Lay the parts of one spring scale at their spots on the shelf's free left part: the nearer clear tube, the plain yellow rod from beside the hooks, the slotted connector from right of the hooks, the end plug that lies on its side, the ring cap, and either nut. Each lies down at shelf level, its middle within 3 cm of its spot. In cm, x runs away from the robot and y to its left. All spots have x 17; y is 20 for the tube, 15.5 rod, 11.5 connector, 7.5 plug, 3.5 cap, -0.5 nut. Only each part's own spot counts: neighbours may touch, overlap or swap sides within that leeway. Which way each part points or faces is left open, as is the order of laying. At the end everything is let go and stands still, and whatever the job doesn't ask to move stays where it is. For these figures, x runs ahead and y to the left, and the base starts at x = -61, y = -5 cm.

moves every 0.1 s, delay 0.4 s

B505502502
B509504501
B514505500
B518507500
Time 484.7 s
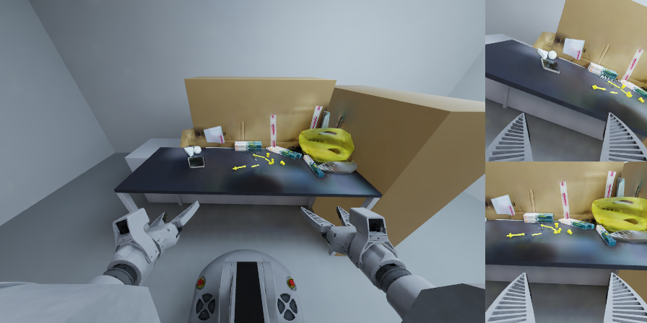C534 R568606331500540591600499500119e547560170 L441607331504538592593465510119e453560169 E500533

B520508500
B521509500
B521509500
B521509500
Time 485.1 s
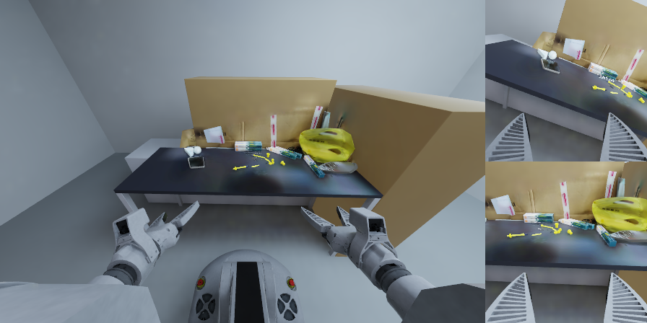C534 R567606332500540591600499500119e547560171 L441607332504538592593465510119e453560170 E500533

B521510500
B521510500
B521510499
B521510499
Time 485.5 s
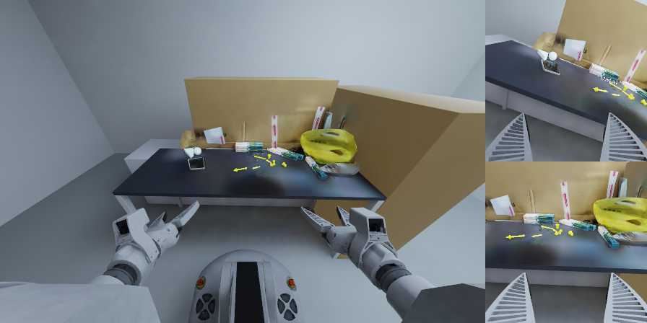C533 R571609336499540591600499502119e553564175 L444610334502538592593465512119e459564172 E500533

B521509500
B521509500
B521509500
B521509500
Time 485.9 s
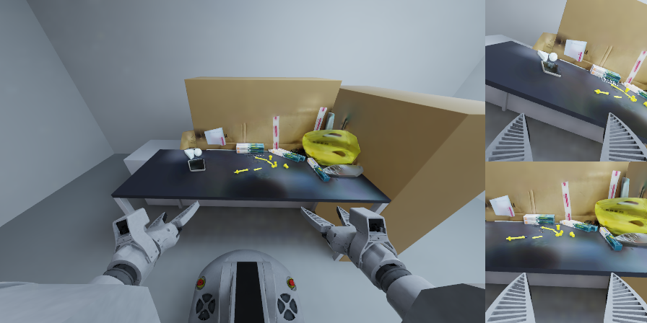C533 R570606334500540591600499500119e549561174 L444608335504538592593465510119e455561173 E500533

B521510499
B521510499
B521510499
B521509500
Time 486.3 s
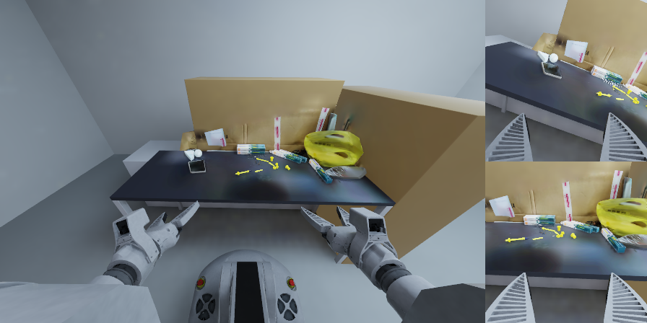C534 R570611338500540591600499501119e551566177 L444612338503538592593465511119e457566176 E500533

B520509500
B520509500
B520509500
B521510499
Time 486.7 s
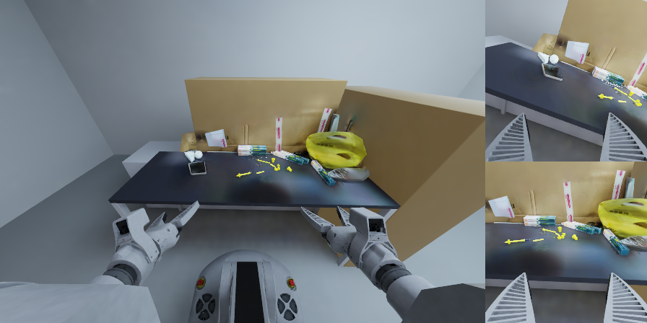C533 R571606335500540591600499501119e552560174 L445607335503538592593465511119e458560173 E500533

B521510499
B521510500
B521510500
B521509500
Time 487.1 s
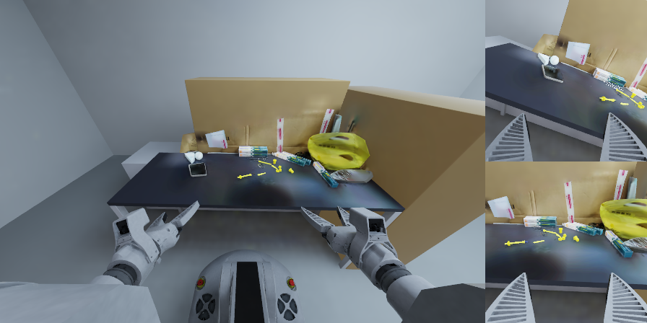C533 R571606337500540591600499501119e552561176 L445607336503538592593465511119e458561174 E500533

B521509499
B521509499
B521509499
B521510499
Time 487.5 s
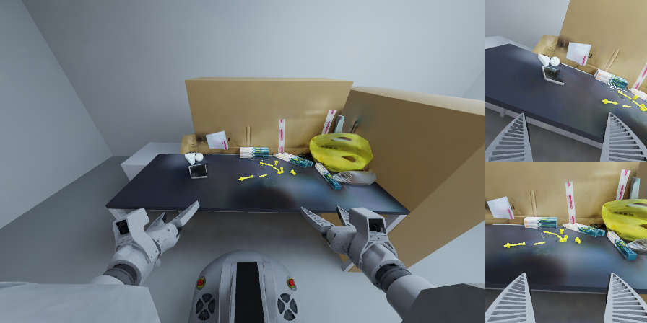C532 R571607335499540591600499501119e552562174 L445608334503538592593465511119e458562172 E500533

B521510500
B521510500
B521509499
B521509499
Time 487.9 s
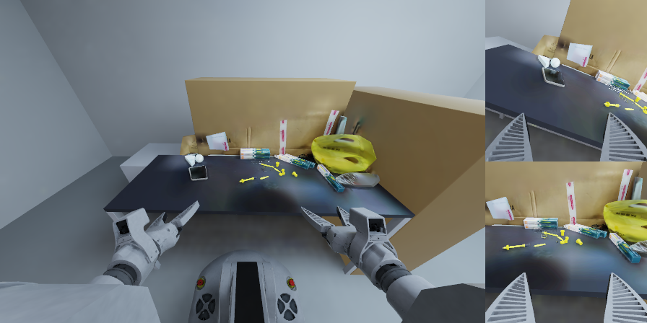C533 R572604333500540591600499500119e552559172 L446606333504538592593465510119e458559171 E500533

B521509500
B521509500
B521510499
B521510499
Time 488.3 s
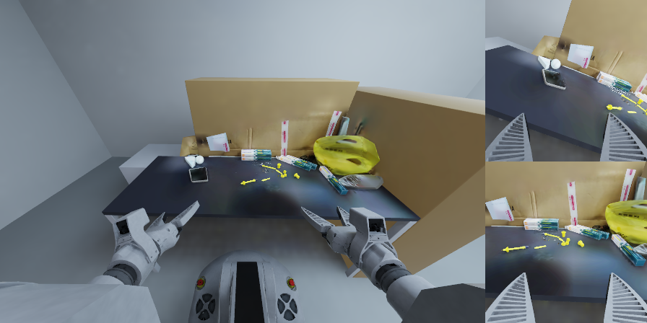C534 R572607329499540591600499502119e554561168 L446608328503538592593465512119e459561166 E500533

B521510500
B521510499
B521509499
B520509500
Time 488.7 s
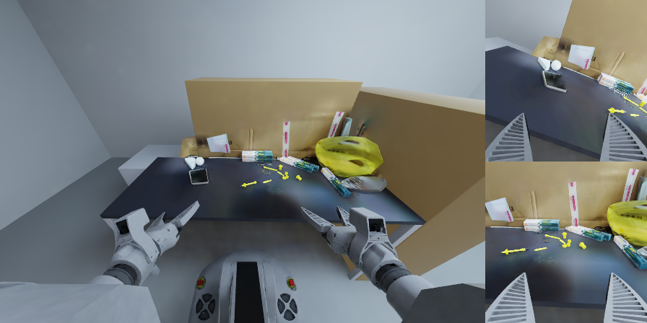C533 R569604338500540591600499501119e550558177 L443605338503538592593465511119e456558176 E500533

B520509500
B520509499
B521510499
B521510499
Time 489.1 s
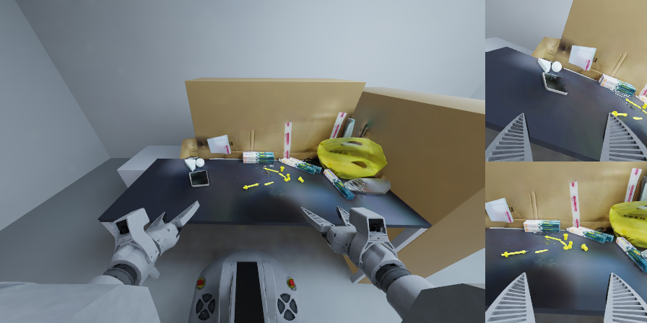C534 R569606335500540591600499501119e550560174 L443607335504538592593465511119e456560173 E500533

B521510500
B521510500
B521509499
B521509499
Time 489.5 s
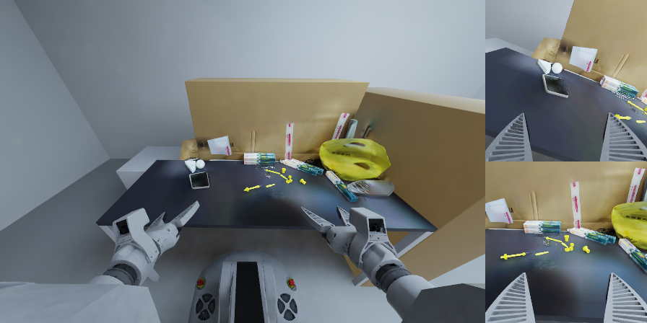C534 R570610332501540591600499500119e548564171 L443611334505538592593465510119e454564171 E500533

B521509499
B521509500
B521510500
B521510499
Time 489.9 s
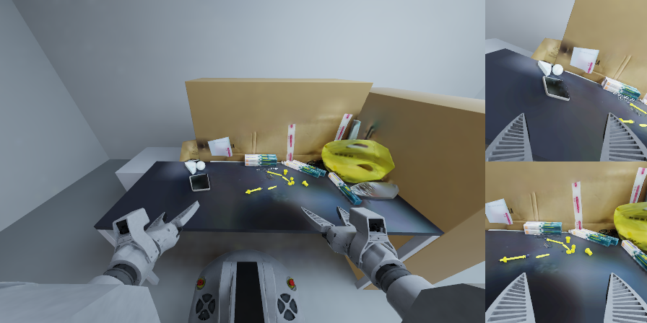C533 R572607336499540591600499502119e554561175 L446608335503538592593465511119e460561173 E500533

B521510499
B521510499
B521509499
B521509500
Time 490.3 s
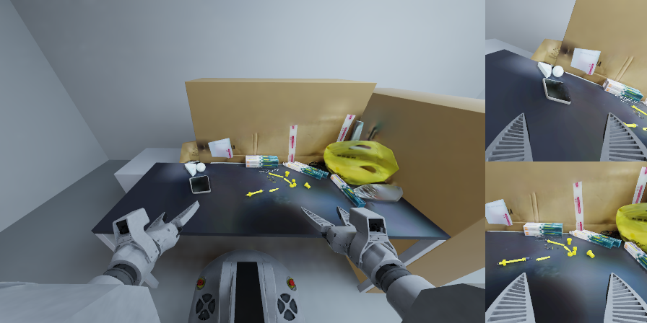C534 R571608336500540591600499500119e550562175 L444609336504538592593465510119e456562174 E500533

B521509500
B521509499
B521510499
B521510499
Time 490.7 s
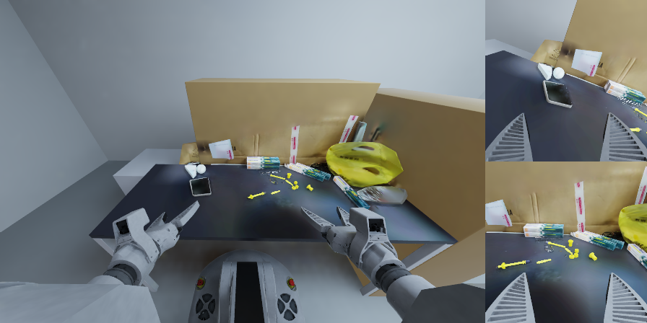C534 R569608333501540591600499499119e547563172 L443609335505538592593465509119e453563173 E500533

B521510500
B521510500
B521509499
B520509499
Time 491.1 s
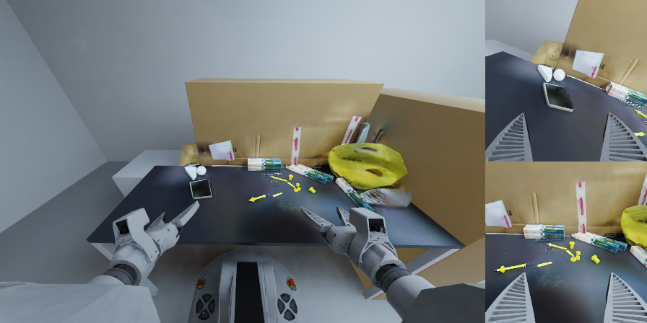C533 R569607329499540591600499501119e550561168 L443608329503538592593465511119e456561167 E500533

B520509500
B520509500
B521509499
B521510499
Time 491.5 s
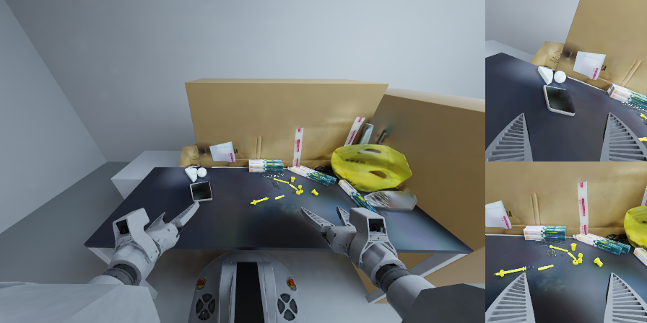C533 R573604335500540591600499501119e553559174 L447605335504538592593465510119e459559173 E500533

B521510499
B521510500
B521510500
B521509499
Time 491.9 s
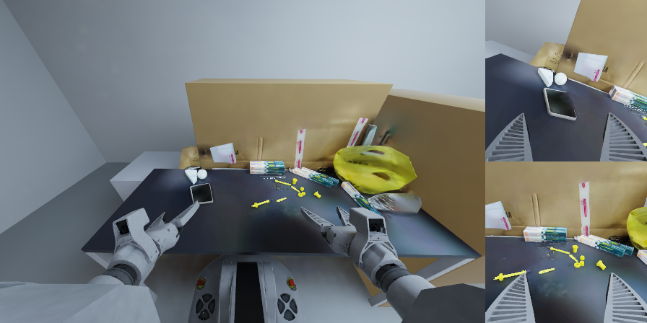C533 R570606336499540591600499501119e551561175 L444607336503538592593465511119e457561174 E500533

B521509499
B521509500
B521509500
B521510499
